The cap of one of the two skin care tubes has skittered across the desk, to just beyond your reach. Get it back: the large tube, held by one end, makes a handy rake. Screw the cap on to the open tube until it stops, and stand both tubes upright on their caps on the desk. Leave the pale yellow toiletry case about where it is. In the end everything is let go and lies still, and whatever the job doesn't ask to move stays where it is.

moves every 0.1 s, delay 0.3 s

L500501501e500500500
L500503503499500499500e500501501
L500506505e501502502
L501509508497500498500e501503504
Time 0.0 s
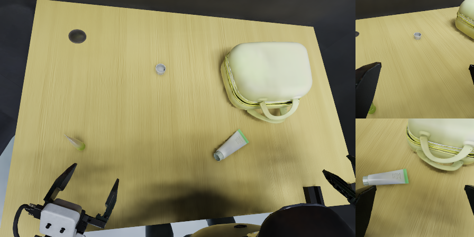C570 R621610262468560573592502539082e631607199 L483614254536525590593495464082e481631199

L502513512496500497500e501504505
L503517515495500497500e502505506
L505520517495501496500e503506507
L508523519494502496500e504507508
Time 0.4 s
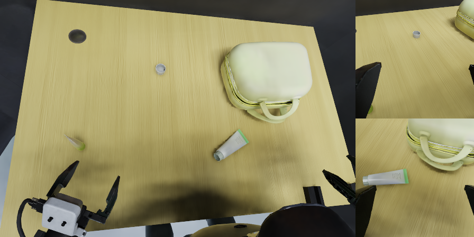C570 R621610262468560573592502539082e631607199 L483616256537526589593492464082e482632200

L511526521493503496500e504508509
L515528523493503496500e504508510
L519530523492504497500e505509511
L524531523492505497500e506509513
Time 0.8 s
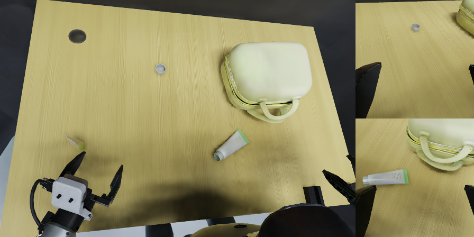C570 R621610262468560573592502539082e631607199 L485623262538531587592485465082e483635202

L528532523492506498500e507509514
L532533523492506499500e508510514
L537533522492507500500e508509515
L541532520493508501500e509509515
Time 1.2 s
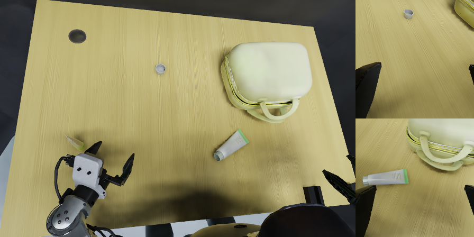C570 R621610262468560573592502539082e631607199 L491634270543537582590476463082e485638206

L546529517493510501500e509508515
L550527514494511502500e510508516
L553525511495511503500e511508516
L555523507497512504500e512508515
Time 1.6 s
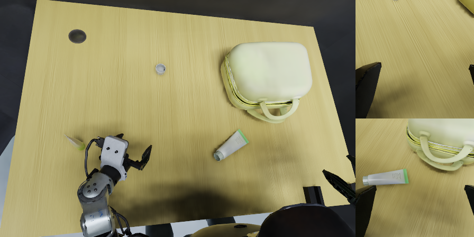C570 R621610262468560573592502539082e631607199 L504646277549546574587472460082e488641211

L557519504498513505500e512507516
L557516501499513505500e513506516
L556514498500513506500e513505516
L555512494501513505500e512504514
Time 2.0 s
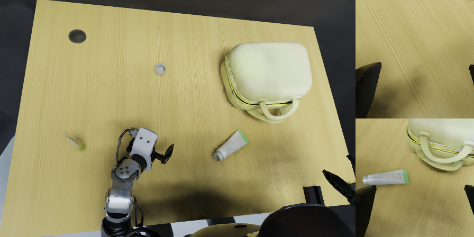C570 R621610262468560573592502539082e631607199 L521656280556553564583472451082e492644216

L553509491502513506500e512503514
L551506488503513505500e512503513
L548503486504513505500e512502513
L544502485505512505500e512502511
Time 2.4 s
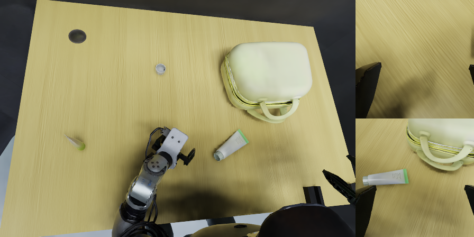C570 R621610262468560573592502539082e631607199 L539662279560558555577478440082e496646221

L540501485506512505500e511501511
L536499485506511504500e510501510
L531498486506510504500e509500509
L527497487506508503500e509500508
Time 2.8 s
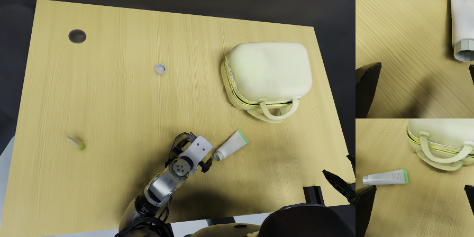C570 R621610262468560573592502539082e631607199 L554665274563561547568485429082e500646225

L523497488505507503500e507500507
L519496490505506502500e506500506
L515495493504506500500e505500505
L510494496503504499500e503500503
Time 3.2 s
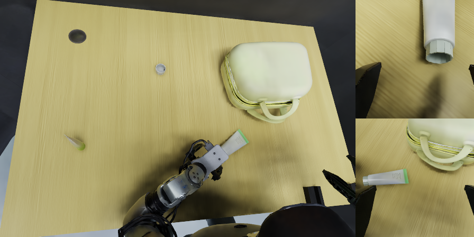C570 R621610262468560573592502539082e631607199 L563667268563564544561494421082e503647227

L507493500503502499500e503500503
L506493501503501499500
L504493501503501499500
L504493501502501499500
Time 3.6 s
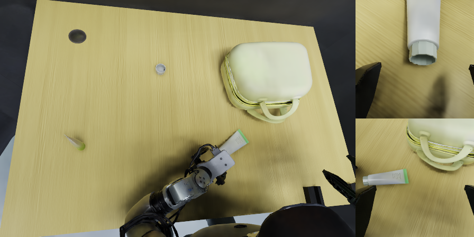C570 R621610262468560573592502539082e631607199 L566668266564564542558496418082e504647228

L504493501502501498500
L503494502
L502495502
L501497501
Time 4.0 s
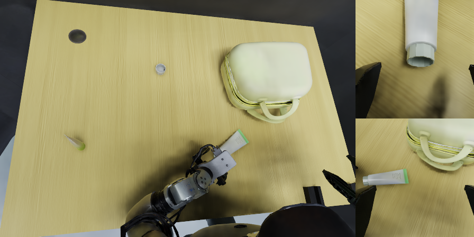C570 R621610262468560573592502539082e631607199 L566667266564564542557497418082e505647228

hold
hold
hold
hold
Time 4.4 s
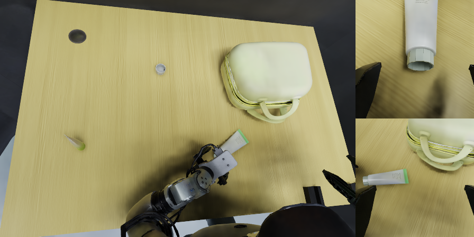C570 R621610262468560573592502539082e631607199 L567666266565562543557497418082e505647229

L503504503500500500486
L507508506500500500486
L510512507500500501492
L510513507
L510513507
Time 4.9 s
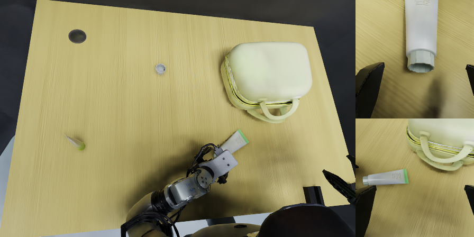C570 R621610262468560573592502539082e631607199 L567666267565562544557497418073e505647229

L509514508
L508512507
L508511506
L508510506
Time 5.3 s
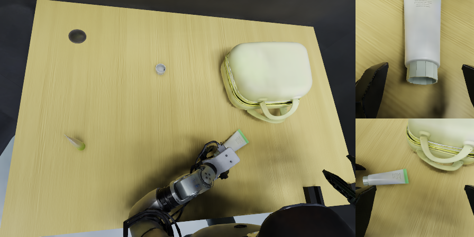C570 R621610262468560573592502539082e631607199 L571670270565562544557498418068e507646231

L507509505
L506508504
L505506503
L504505503
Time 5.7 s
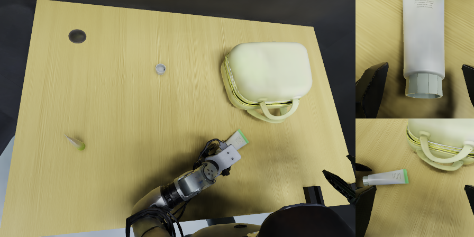C570 R621610262468560573592502539082e631607199 L574673272565562544557498418068e508646232

L502503502500500500460
L501502501500500500460
L501501500500500500460
L501501500500500500461
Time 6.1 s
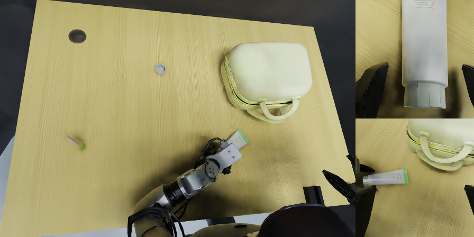C570 R621610262468560573592502539082e631607199 L575675273565562544558498418061e510646233

L501501500500500500461
L501501500500500500461
L500496500
L500491500
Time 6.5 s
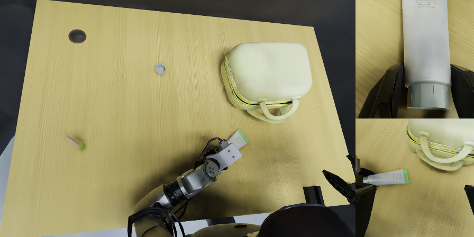C570 R621610262468560573592502539082e631607199 L575676273565562544558498418041e510646233

L499487500
L500484501
L498483503
L496485505
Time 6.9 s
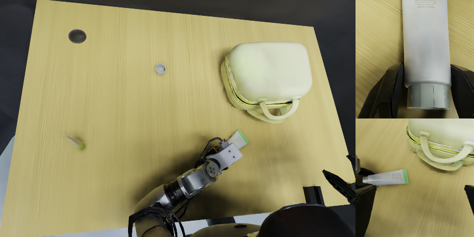C570 R621610262468560573592502539082e631607199 L575675273564563543557498418041e510646233

L495486506
L493487507
L493487507
L493488507
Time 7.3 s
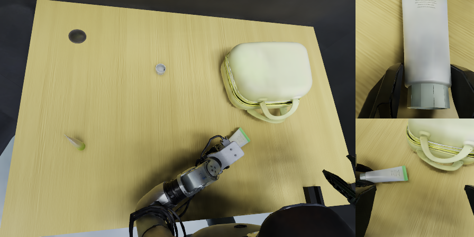C570 R621610262468560573592502539082e631607199 L574670274564563543557498418041e510646235

L494487506
L493487507
L496490505
L498494503
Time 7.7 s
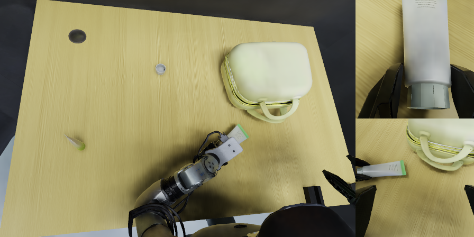C570 R621610262468560573592502539082e631607199 L571667276564563544558498419041e510645237

L500496501
L501496501
L501496501
L500496501
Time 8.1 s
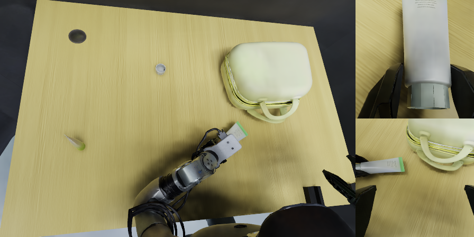C570 R621610262468560573592502539082e631607199 L570665278564564544558498419041e509644238

L500497501
L500498501
hold
hold
hold
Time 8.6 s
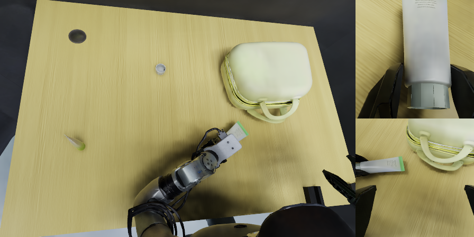C570 R621610262468560573592502539082e631607199 L570665278564563544558498418041e509644238

hold
L498501503e499499501
L491503514501496502490e497497504
L480507529501491505490e496494508
L467511544501486507490e494492511
L454511555501482508490e492489513
L443508563502479508490e491486515
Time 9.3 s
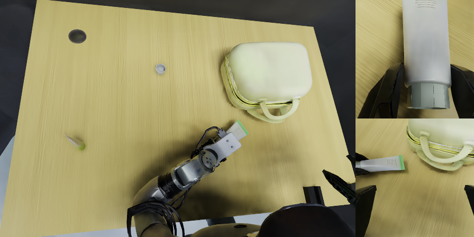C570 R621610262468560573592502539082e631607199 L569665280564563545559498419041e508643239

L431504567503476509490e490484517
L423499566503475508490e489482517
L416494561503475508490e489480516
L412490553503475507490e489479515
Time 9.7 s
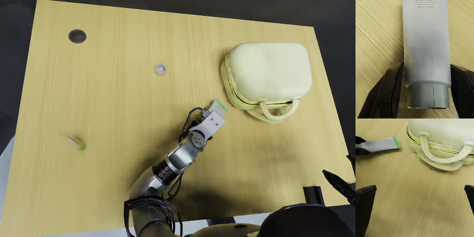C570 R621610262468560573592502539082e631607199 L554667299547567558574506433041e505639244

L413486544503476505490e489479513
L418484535503478504490e490480511
L427484526503480503490e491481509
L438486517502484502490e492484507
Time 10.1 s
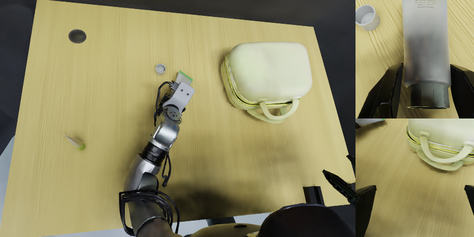C570 R621610262468560573592502539082e631607199 L523665322520567571590515460041e501631250

L452489510502488501490e494487505
L467492506501492501490e496492503
L482494504501495502490e498495502
L490495503501498502490
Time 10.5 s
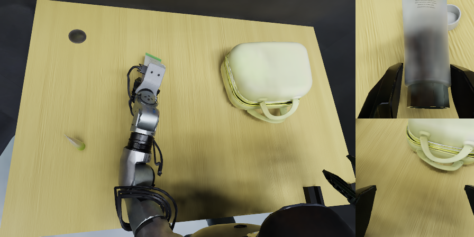C570 R621610262468560573592502539082e631607199 L505661329506566575596518477041e499626253

L493496502
L494496501
L495496501
L495495501
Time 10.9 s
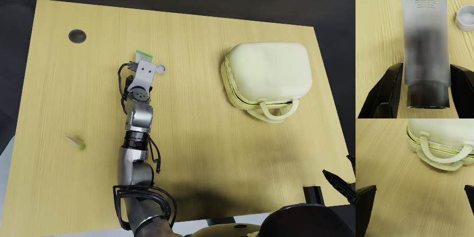C570 R621610262468560573592502539082e631607199 L500660330503565576597518481041e498625254

L497496501
L498498501
hold
hold
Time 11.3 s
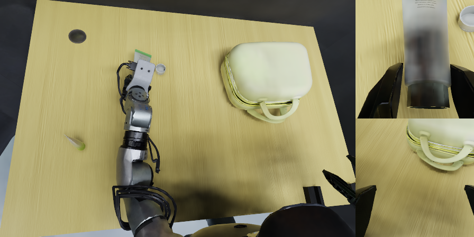C570 R621610262468560573592502539082e631607199 L499659330502565576597518482041e498624254

hold
hold
L500506500
L501512500
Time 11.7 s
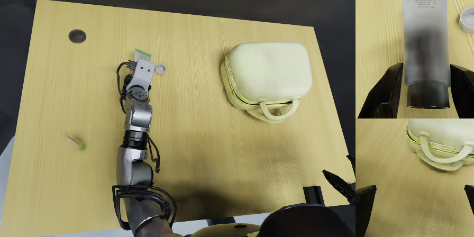C570 R621610262468560573592502539082e631607199 L499659330502565576597519482041e498624254

L502516501
L503520500
Re498493490 L502520500
Re497491489 L502517499
R499497501 L503517499
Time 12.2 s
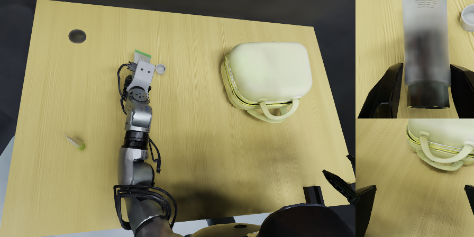C570 R621610262468560573592502539082e631607199 L499662331502565576597519482041e499625254

R499496502 L505517499
L508518499
Re497491490 L508517499
Re497490489 L512512499499503501490
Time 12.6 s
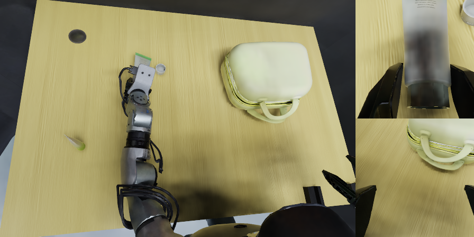C570 R621610262467560573592502540082e630605196 L500667331501565576597519482041e501626254

L515508499499506501490
R499497501 L518504500499508501490
L518504500499508500490
L518503500499509500490
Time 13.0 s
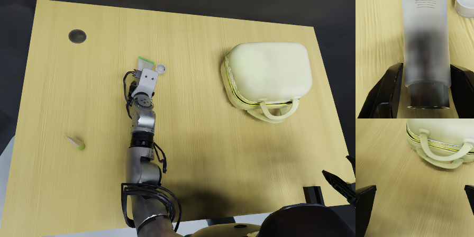C570 R621610262468561573592502539082e630603194 L503672331502565576596519481041e503627254

L519501500500510500490
Re497493493 L521501500500511500490
Re497493493 L520501500500511500490
L521500500500511499490
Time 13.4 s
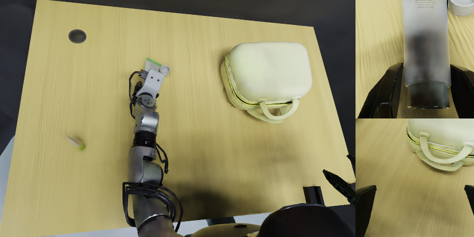C570 R621609262468560573592501539082e629603194 L508672331510565575594520471041e504627255

L520501498500511500490
L521502497500511500490
L520501498500511500490
L520502497499511499490
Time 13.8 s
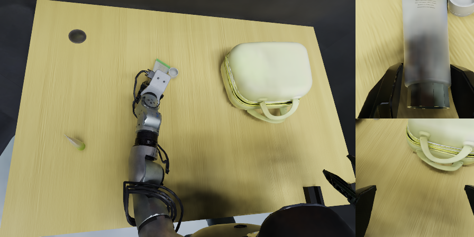C570 R621609262468560573592501539082e629601193 L513672331518565574590519461041e505627255

L520502496499510499490
R497504503501498501500 L520501495500510500490
R493508505502496503500 L521500495500511500490
R490512507501495504500 L522501494500512500490
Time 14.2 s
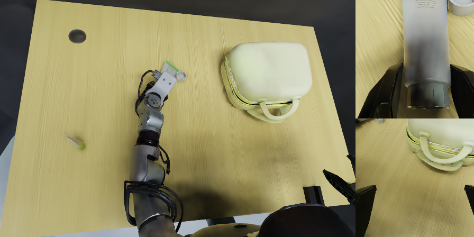C570 R621609262468560573592501539082e629601193 L518672330527565571585519450041e505627255

R490512507501495503500 L519503493499511500490
R490512507501495503500 L520501493500511499490
R489512507501495503500 L520501492499511499490
R489513508501495503500 L521501491499512499490
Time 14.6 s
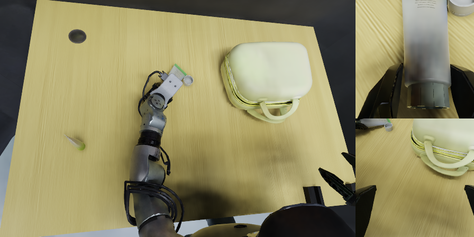C570 R618612264462556573590504543082e629604193 L524672328536565567577520439041e506627255

R490512508501495502500 L518502492499510500490
R490512507501496502500 L519502491500510499490
R489512507501496502500 L519502490500511499490
R489512508501496503500 L520502489500512499490
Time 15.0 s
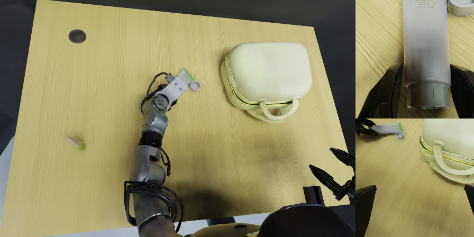C570 R615615267456553572587507548082e629607194 L529672326543566562570519431040e506627255

R490511507501496502500 L517501490499510499490
R490512507501496502495 L516502489499510499490
R489512507501496502495 L516502488499511499490
R488512508501496502500 L517502487499511500490
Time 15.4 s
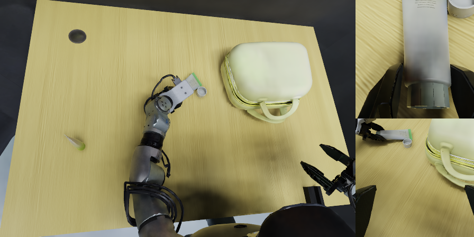C570 R612618270451550572585509552082e629609196 L534672324550565557561519423040e506628254

R489511507501496502500 L515502488499510500490
R489511507501496501500 L513502489499509499490
R489511507502496501500 L511502490499507499490
R489511507502497502500 L506497496500505499490
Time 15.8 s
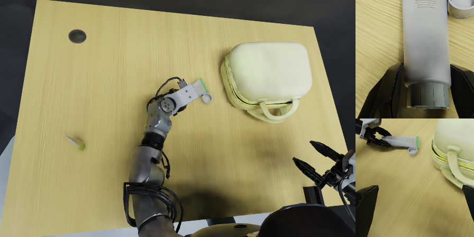C570 R608622272447547571583512555077e629612197 L539672320557565550552519417040e506628254

R489511507501497502500 L502492500
R489511507501497502500 L498489501499502499490
R489511507501497501500 L495489500498501498490
R488511508502497501500 L494491495497502497490
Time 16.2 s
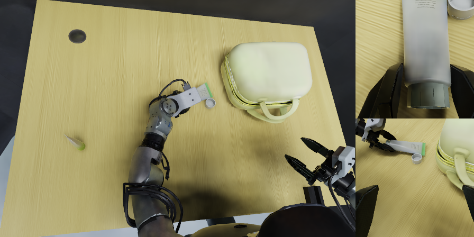C570 R605625275443544570581513558077e629615199 L541671318560565546545519413040e505628254

R487511508502497501500 L494492491496503496490
R487511508501497501500 L493493489496504496490
R488510507501497501500 L494496488496503496490
R488509507501497501495 L494497488497503496490
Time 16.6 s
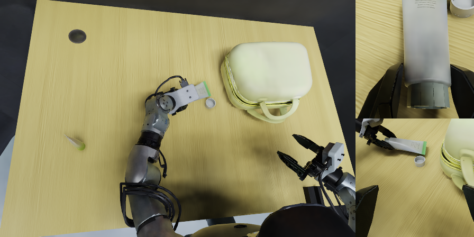C570 R602629278441541569579514559077e628618201 L538668318561566544543519412040e503627254

R488510507502497501495 L494499487497502496490
R487510507502497501500 L493500487497502496490
R487510507502498501500 L493499487497503495490
R486510508502498501500 L492499487497503495490
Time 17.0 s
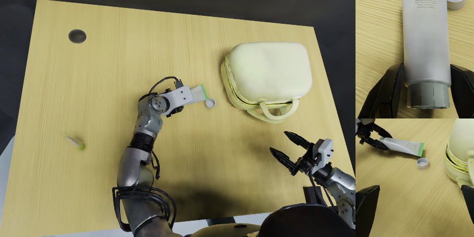C570 R599633281439539569578515561074e627621204 L534667315564566539540515410040e499627252

R487508507501497500500 L494498489497502496490
R487508507501497500500 L494500489498502496490
R487508507 L493501488497502496490
R486509507502498500500 L491503487497502496490
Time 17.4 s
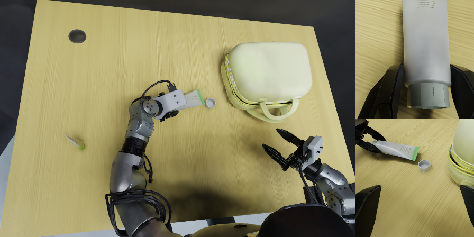C570 R596637284437536569577516562073e626624206 L530667311566566535538511408040e495627250

R486509507502498500500 L492502488498502496490
R486509508503498501500 L492502488498502496490
R486508508503498501500 L492502488498502496490
R485508508503498500500 L491502487497502496490
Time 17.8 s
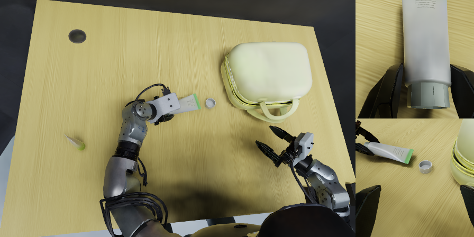C570 R593640287437536569577517562073e625627209 L526668307568566532536508407040e492628247

R487505506502498500500 L493501489498502496490
R487505506502498500495 L493502490498502496490
R486506507502499500495 L492503490497502496490
R485507508 L489506488496501496490
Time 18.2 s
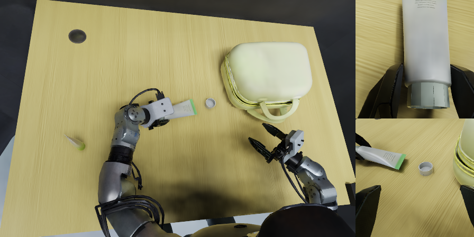C570 R590645290437533570577517562073e622630211 L522669302570566528532505406040e489628245

R485507508503499499500 L488507488496501496490
R485506508503499499500 L489506488497502496490
R486504507503498500500 L490505490497501496490
R486504507503498500500 L492506492497500496490
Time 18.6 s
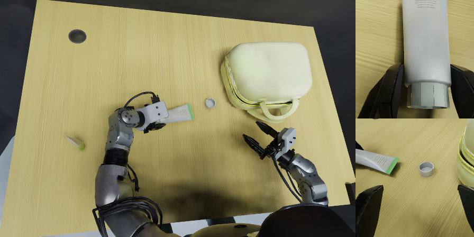C570 R587648292438533571578517560068e621633213 L520671299572565524529503404040e488628243

R486505507503499500500 L494507493497500497490
R485505508 L496508496498499497490
R485504508503500499500 L499508497
R484504509503500499500 L500506498499499498531
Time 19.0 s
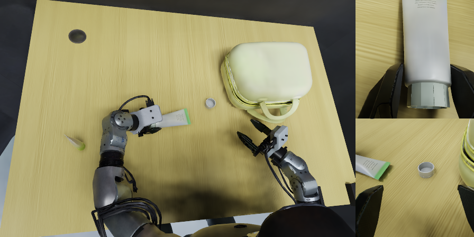C570 R584651295438532572579517559068e618635215 L516672296574564520526500404040e488629243

R484504508503500499500 L500503498499499499531
R485504509503500499500 L500502498499499499525
R485503509503500499500 L500502498498499499507
R484503509503500498500 L502502498496498506500
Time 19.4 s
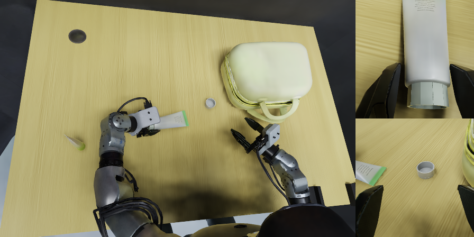C570 R581655298441532574580517557068e615637217 L516674296575563520526500403054e488629243

R484503508503501498500 L505501499493498513500
R484503508504501498495 L508501499492499519500
R484502509504501498495 L508503499491498521500
R484502510504502498500 L507504499492498521500
